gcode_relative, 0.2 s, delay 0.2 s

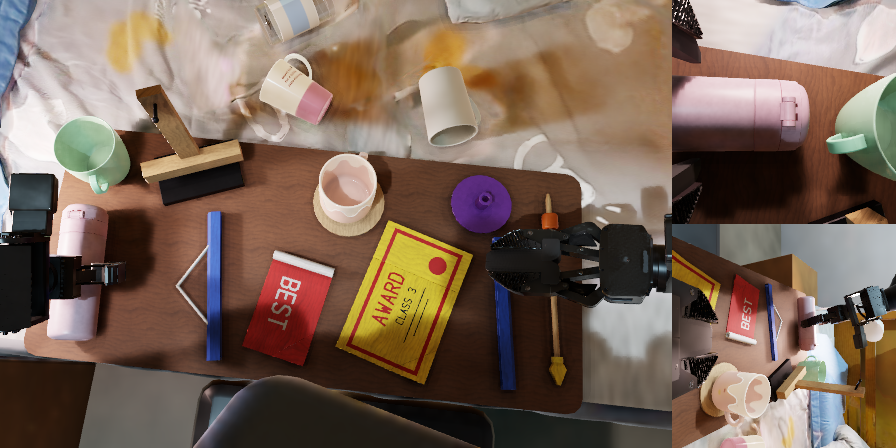R 315 -160 250, 1 91 -41, 100 -1 0, 0. L 275 421 96, 23 16 -96, 12 -98 -14, 82. Camera 164 24 925, 26 3 -97, 10 -99 0

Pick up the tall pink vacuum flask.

T2 G91 G1 X-0.2 Y0.0 Z-0.4 A0.1 B0.0 C0.1 S23.5
